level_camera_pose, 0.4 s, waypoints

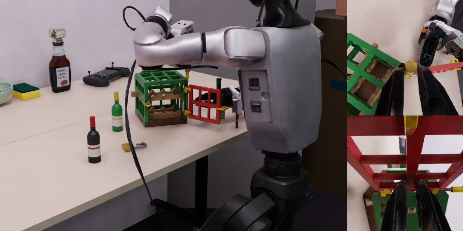R 74 392 1265, -89 0 -45, 0 -100 -1, 10. L 36 292 1274, 49 71 51, 72 0 -69, 13. Camera 466, 0 32 95, 100 0 0
R518598566411500455500400499010 L509573568549571551572500431013

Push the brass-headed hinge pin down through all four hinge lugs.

R519598566411502455499400499000 L509577568548571551573500431000
